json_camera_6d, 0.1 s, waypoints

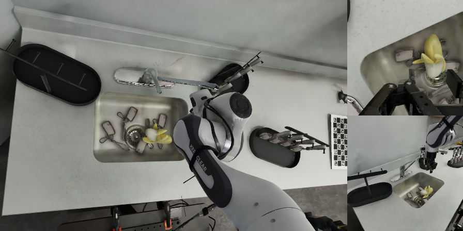R 41 38 863, -37 18 91, -37 87 -32, 49. Camera 1018, 36 -16 -92
{"arm": {"position": [0.041, 0.038, 0.863], "rotation": [0.855, 0.454, 0.251, -0.369, 0.872, -0.323], "gripper": 0.049}}

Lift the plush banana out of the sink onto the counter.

{"arm": {"position": [-0.004, 0.094, 0.931], "rotation": [0.915, 0.255, 0.312, -0.187, 0.955, -0.232], "gripper": 0.088}}
